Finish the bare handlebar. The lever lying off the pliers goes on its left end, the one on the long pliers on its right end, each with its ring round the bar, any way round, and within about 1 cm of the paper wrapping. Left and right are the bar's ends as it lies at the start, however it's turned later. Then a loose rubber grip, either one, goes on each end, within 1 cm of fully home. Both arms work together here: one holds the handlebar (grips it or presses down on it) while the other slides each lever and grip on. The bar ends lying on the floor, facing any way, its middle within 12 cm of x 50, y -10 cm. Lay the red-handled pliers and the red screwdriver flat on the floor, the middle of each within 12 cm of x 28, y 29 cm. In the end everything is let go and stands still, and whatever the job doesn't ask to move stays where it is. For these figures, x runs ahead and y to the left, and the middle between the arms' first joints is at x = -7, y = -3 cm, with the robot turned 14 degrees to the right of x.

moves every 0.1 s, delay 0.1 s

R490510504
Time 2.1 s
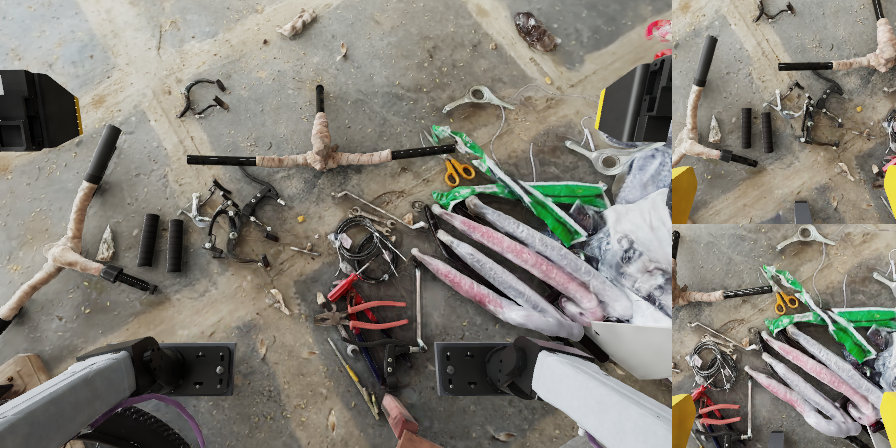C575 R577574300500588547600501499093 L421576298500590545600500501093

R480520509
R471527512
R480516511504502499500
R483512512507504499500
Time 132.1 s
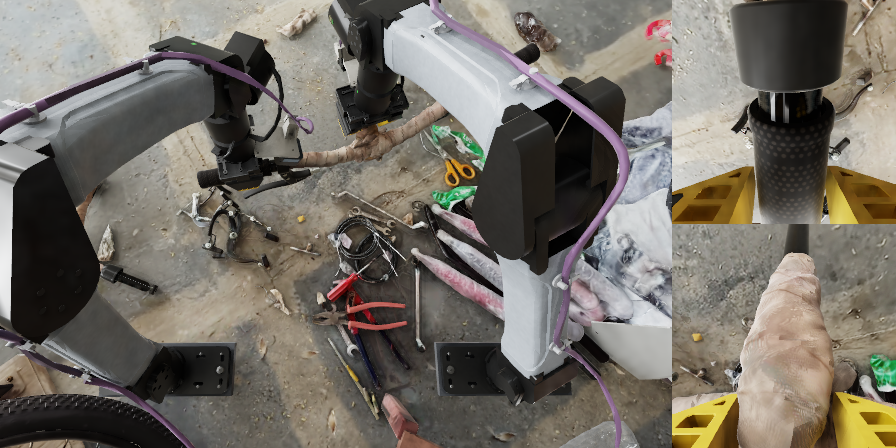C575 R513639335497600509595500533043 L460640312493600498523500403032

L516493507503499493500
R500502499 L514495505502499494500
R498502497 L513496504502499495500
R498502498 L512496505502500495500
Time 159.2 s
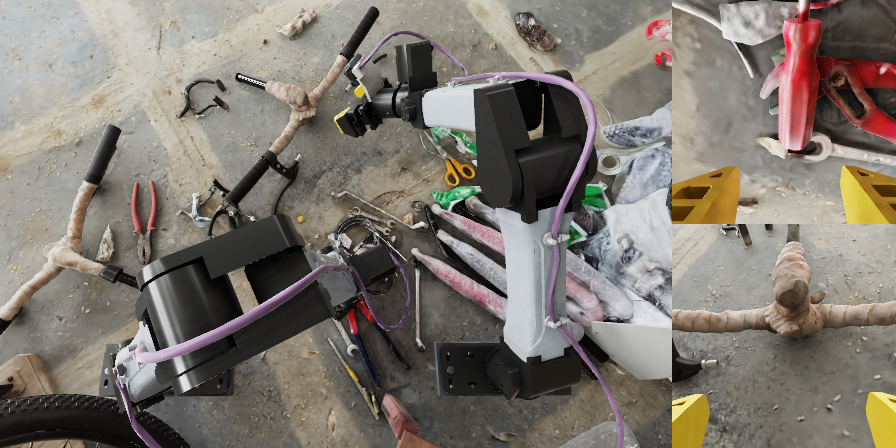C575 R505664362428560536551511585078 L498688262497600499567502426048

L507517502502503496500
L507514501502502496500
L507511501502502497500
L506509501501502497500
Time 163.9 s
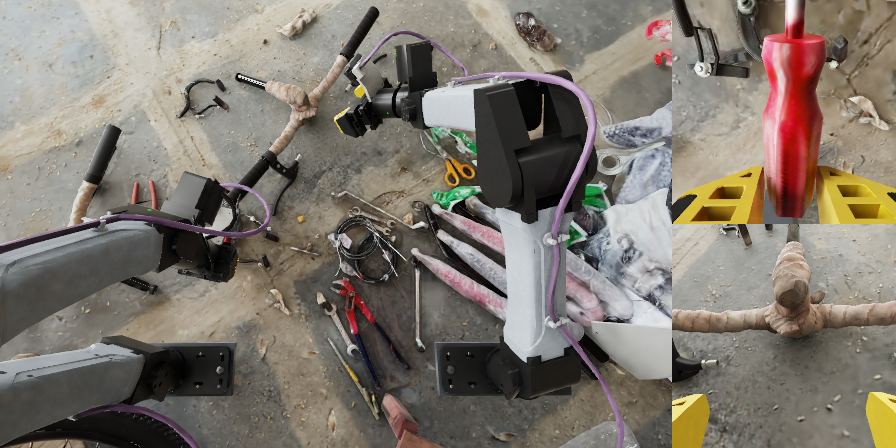C575 R505664362428560536551511585078 L440662274499600499599501485022

L459506509501488499490
L461511512502490500490
L464514513502491500490
L464515516504491500490
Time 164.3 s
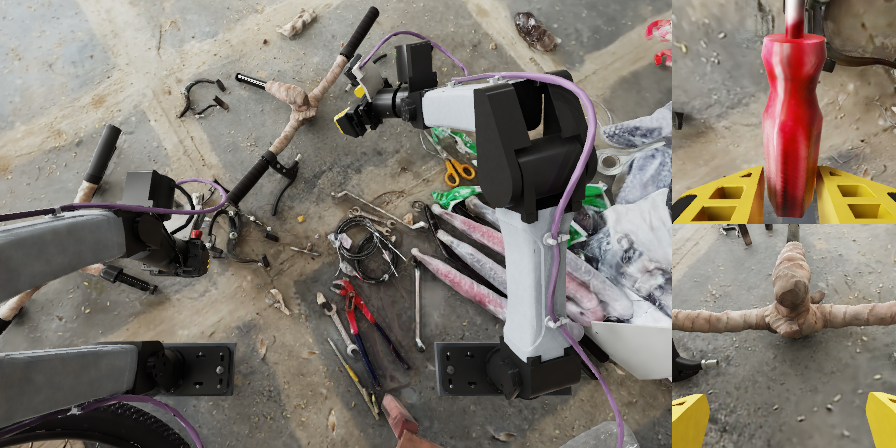C575 R505664362428560536551511585078 L428666274499600496600500499022

L462516520505490500490
L461516523506490501490
L460517526507489501490
L460518529508489502490
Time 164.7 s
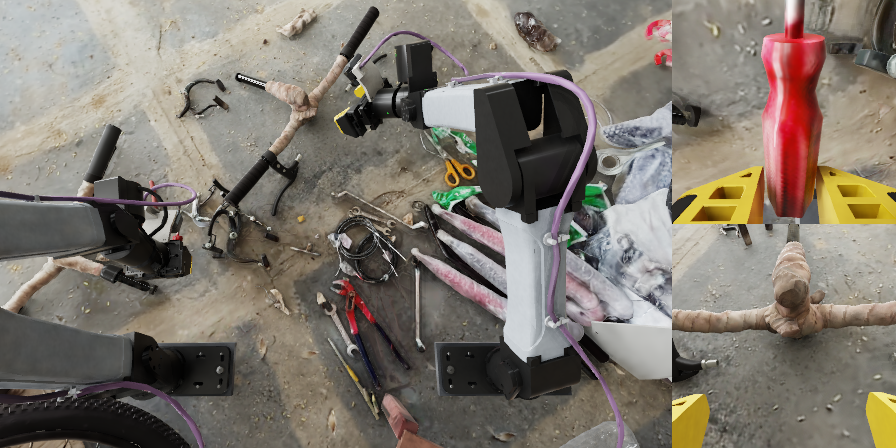C575 R505664362428560536551511585078 L416674275501600494599500514022

L462517528507489502490
L467523525506492502490
L472527523506494502490
L479522519506497502490
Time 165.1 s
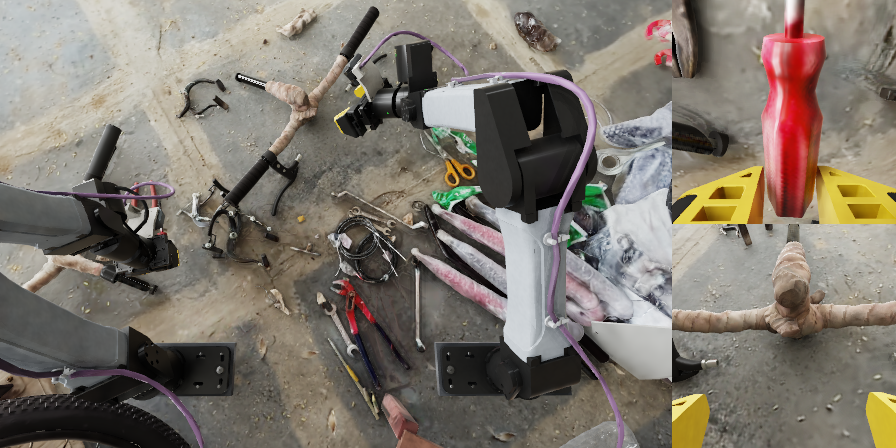C575 R505664362428560536551511585078 L409682278502600495597500523022

L485521516506498503490
L488518517506499503490
L489519517506499503490
L490517516505499502490
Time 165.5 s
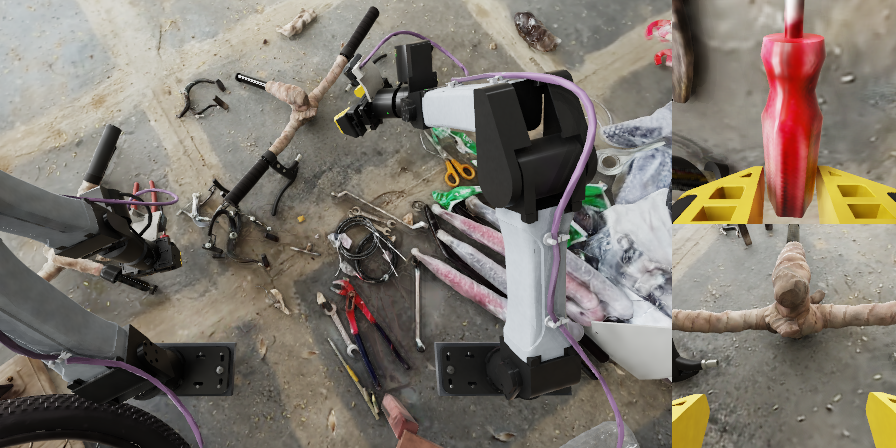C575 R505664362428560536551511585078 L407690278502600495597500524022

L490509516506499502490
L490507516505499502490
L491506514505499502490
L492508512504499502490
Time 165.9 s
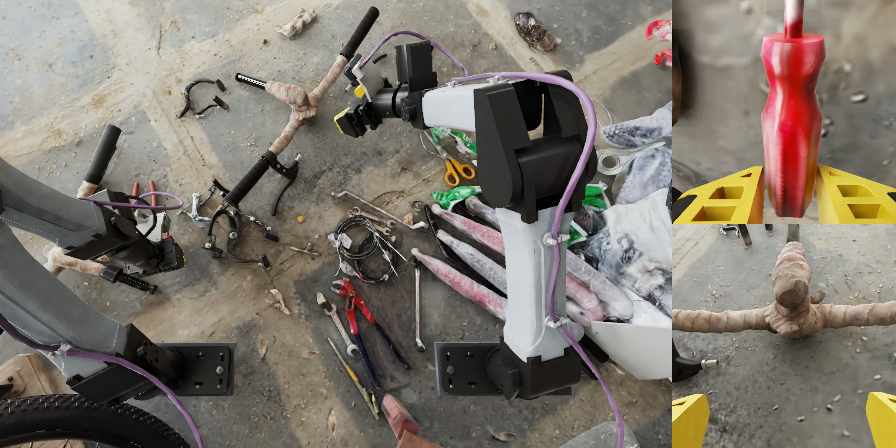C575 R505664362428560536551511585078 L407694279501600497597500523022

L493508510503499501490
L493508510503499501490
L492508511503499501490
L492506511504499502490
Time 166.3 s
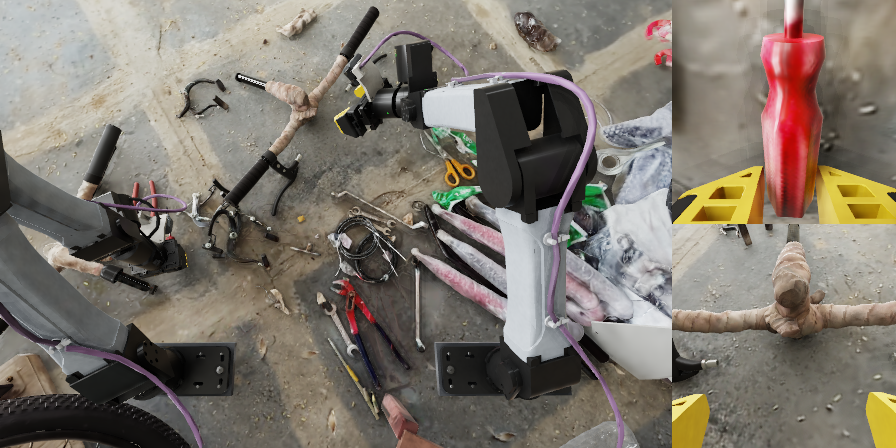C575 R505664362428560536551511585078 L407697279501600497597500523022

L493503511504499501490
L493500510503499501490
L493499509503499501490
L494499509
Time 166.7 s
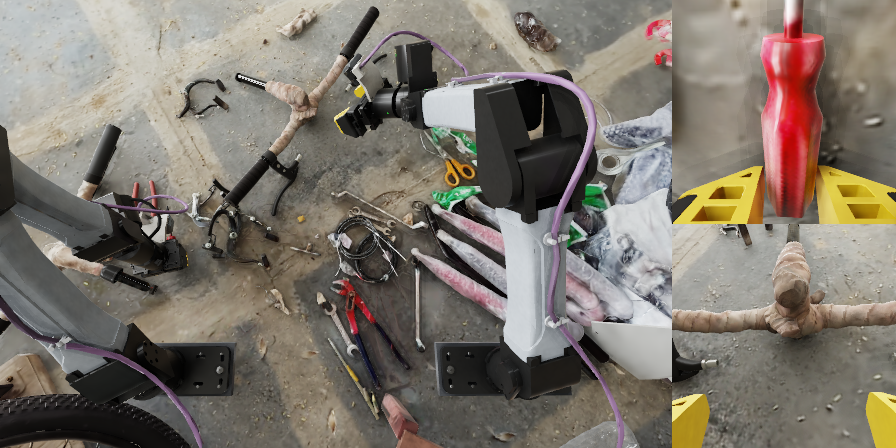C575 R505664362428560536551511585078 L406698280500600498597500523022

L494499509
L494499508
L496500505
L498500502
hold
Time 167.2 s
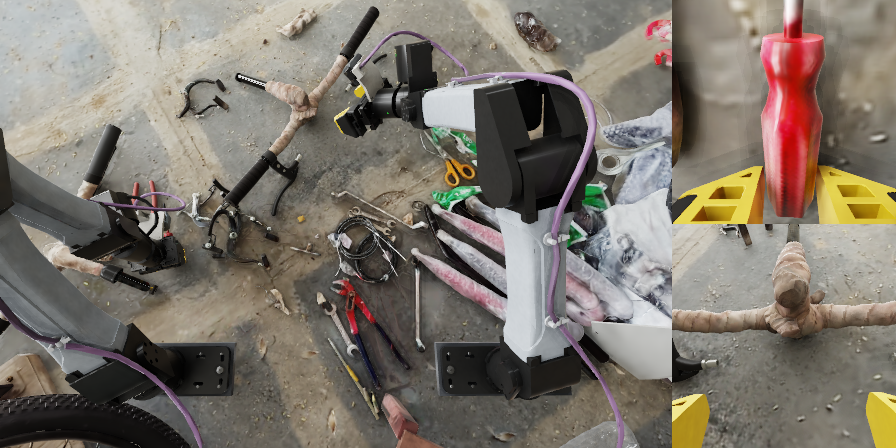C575 R505664362428560536551511585078 L405698281499600500597501524022

hold
hold
L501500500500500500526
L501500500500500500526
L501500500500500500521
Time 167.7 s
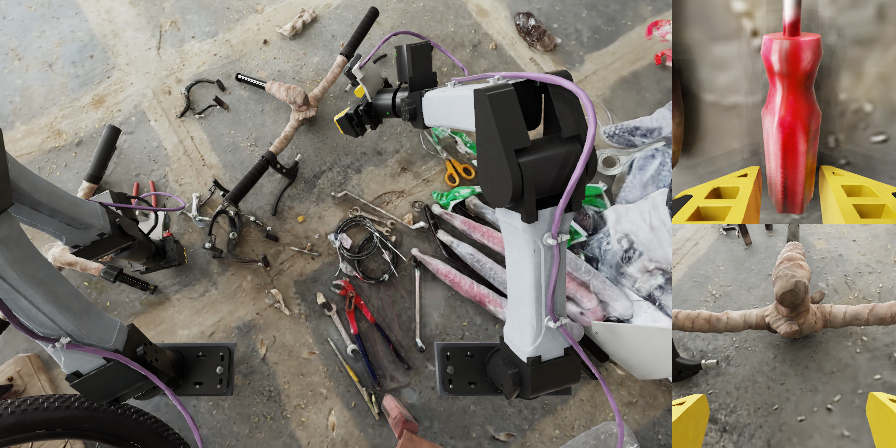C575 R505664362428560536551511585078 L405698282499600500597501524047

hold
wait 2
L501482500
L501463500
L501446499
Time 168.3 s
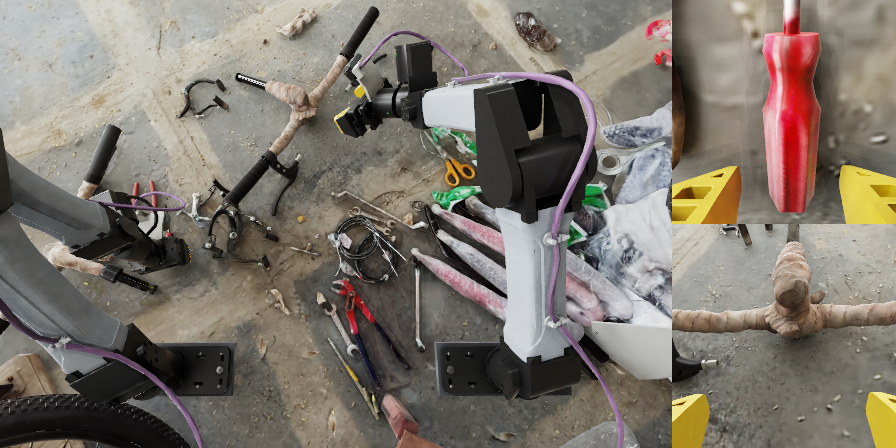C575 R505664362428560536551511585078 L404695282499600500597501524047

L502437497
L505439490497500498500
L510443482493500496500
L512462478492500495500
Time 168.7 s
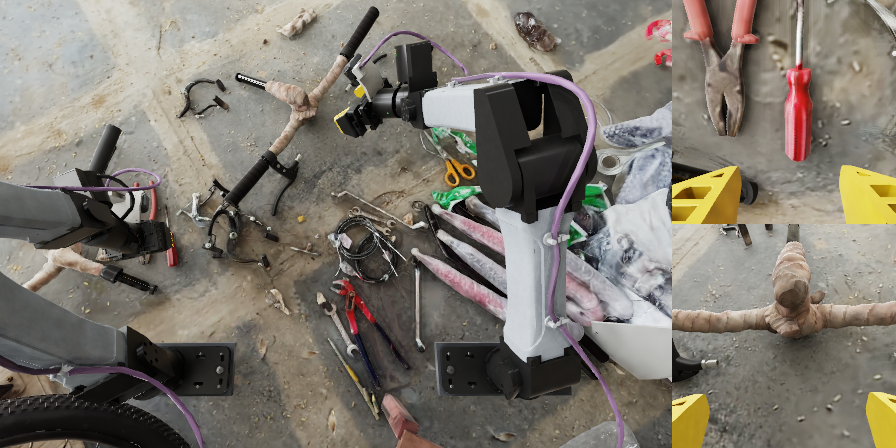C575 R505664362428560536551511585078 L402675287496600507597503524047

L511479480492500496500
L509492485493500496500
L506494490495500497500
L503494494
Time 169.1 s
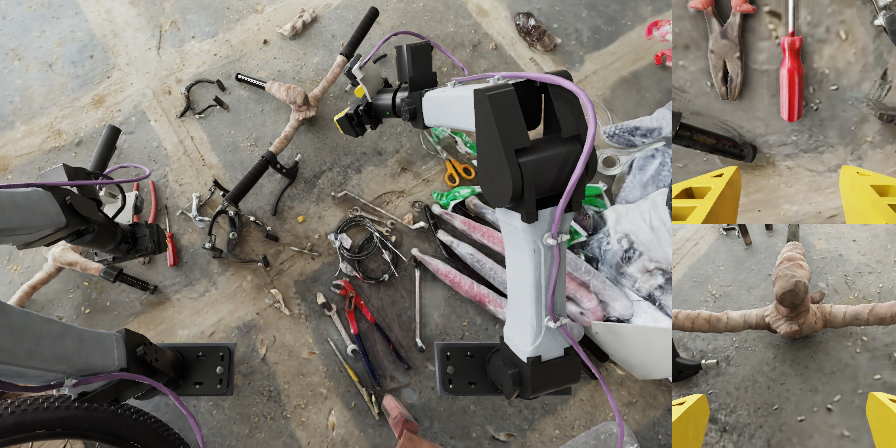C575 R505664362428560536551511585078 L404672282499600500597501524047

L502494497
L501494499
L500495502
L499496503
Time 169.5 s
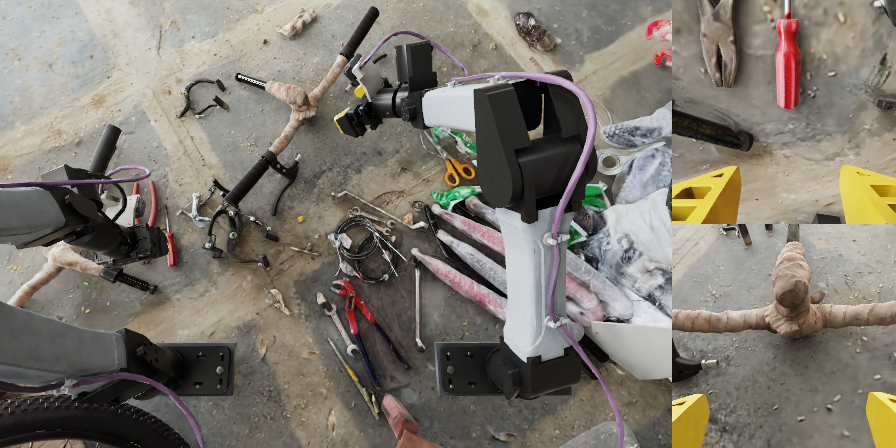C575 R505664362428560536551511585078 L405671281500600498597500524047

L499497503
L500499501
hold
hold
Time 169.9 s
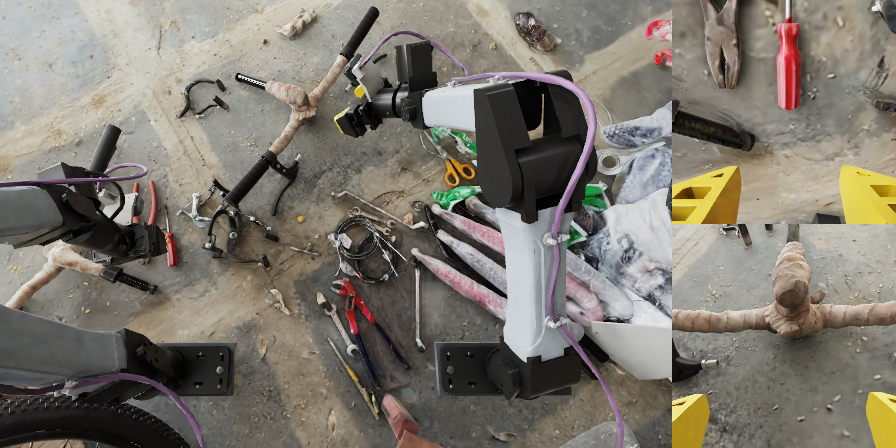C575 R505664362428560536551511585078 L405670282500600499597501524047

hold
hold
hold
hold
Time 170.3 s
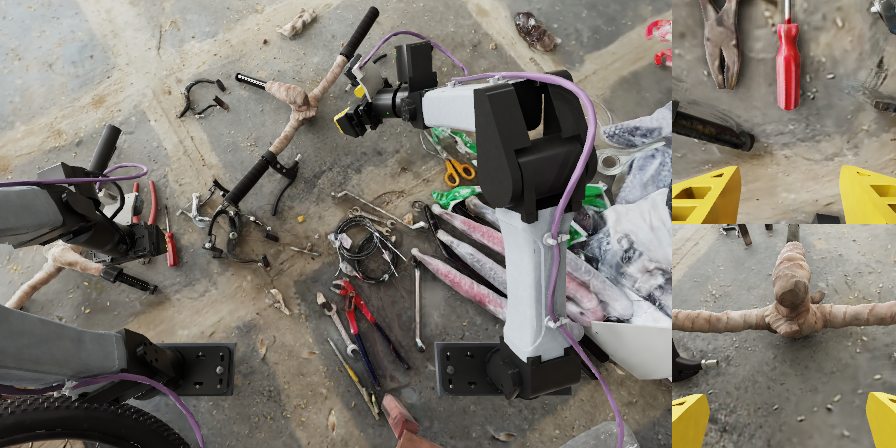C575 R505664362428560536551511585078 L405670282500600499597500524047

hold
hold
hold
hold
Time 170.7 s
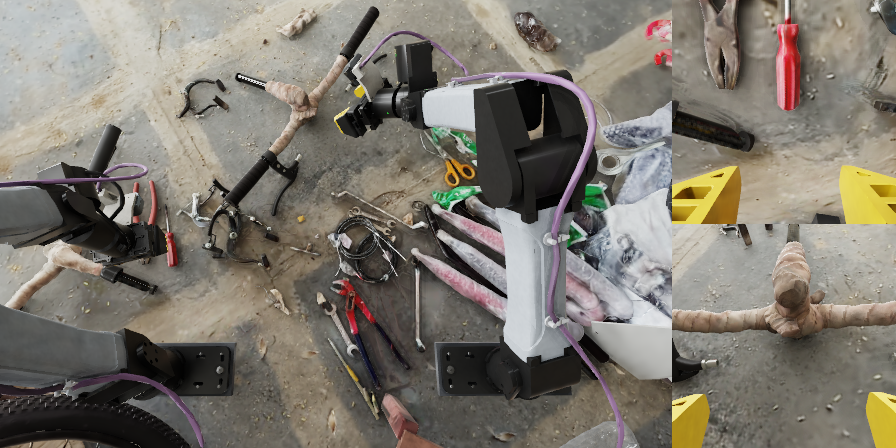C575 R505664362428560536551511585078 L405670282500600499597500524047

hold
hold
hold
hold
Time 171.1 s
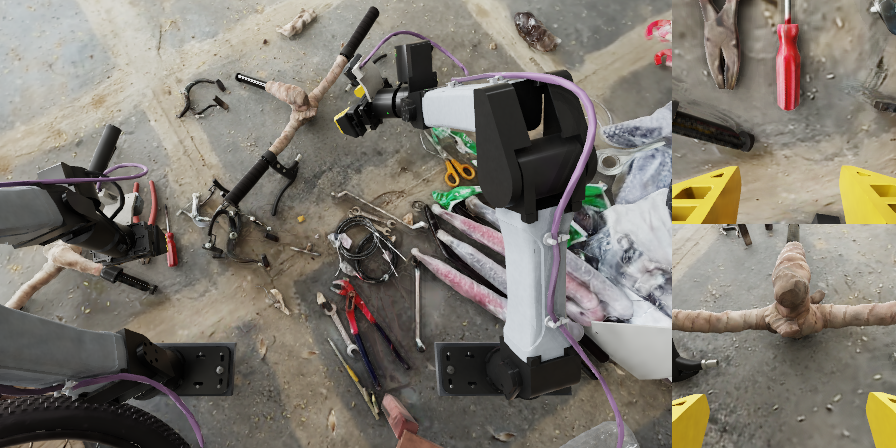C575 R505664362428560536551511585078 L405670282500600499597500524047

done
